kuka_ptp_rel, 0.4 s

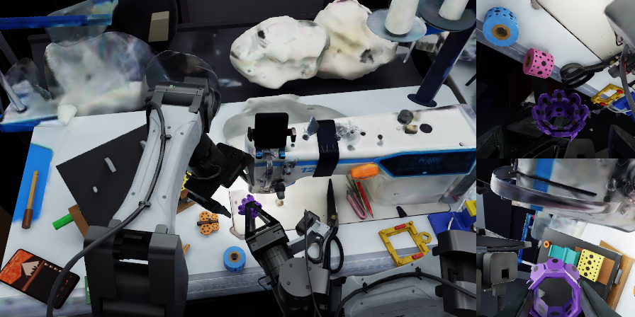R joints 71 82 18 61 56 78, 236 36 175, 97 24 -3, 3 -26 -96, 31. L joints -14 96 93 -90 27 -56, 257 67 203, -16 -43 -89, 70 -69 21, 71. Camera -95 109 820, 58 -7 -81, -13 -99 0

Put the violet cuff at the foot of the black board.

R: GRIP(15.9)
L: PTP_REL {A1 -1.38, A2 -0.21, A3 -3.19, A4 3.39, A5 -0.25, A6 -1.30}
L: GRIP(71.5)
